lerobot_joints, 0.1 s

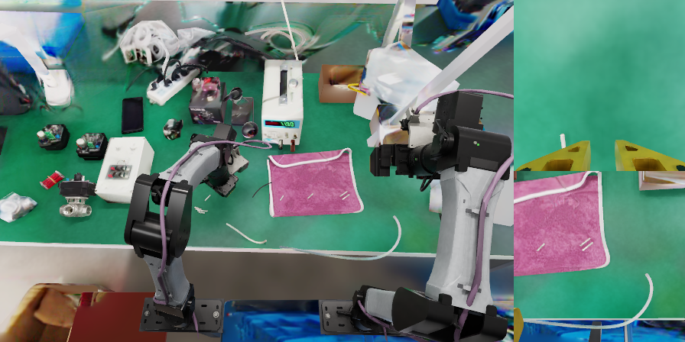R joints -13 78 98 -84 -6 -11, 277 -275 308, 46 0 -89, -1 -100 -1, 94. L joints -14 106 74 -53 -1 24, 342 146 56, 9 -1 -100, -61 -79 -4, 14. Camera -86 35 887, 51 1 -86, 1 -100 0
{"right_j1.pos": -12.9, "right_j2.pos": 77.9, "right_j3.pos": 98.1, "right_j4.pos": -83.7, "right_j5.pos": -6.4, "right_j6.pos": -11.2, "right_grip.pos": 100, "left_j1.pos": -14.1, "left_j2.pos": 106.3, "left_j3.pos": 73.9, "left_j4.pos": -52.8, "left_j5.pos": -0.7, "left_j6.pos": 23.6, "left_grip.pos": 15}

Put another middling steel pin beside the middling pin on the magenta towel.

{"right_j1.pos": -12.9, "right_j2.pos": 77.9, "right_j3.pos": 98.1, "right_j4.pos": -83.7, "right_j5.pos": -6.4, "right_j6.pos": -11.2, "right_grip.pos": 100, "left_j1.pos": -10.3, "left_j2.pos": 103.6, "left_j3.pos": 71.3, "left_j4.pos": -51.1, "left_j5.pos": -1.0, "left_j6.pos": 28.2, "left_grip.pos": 16}
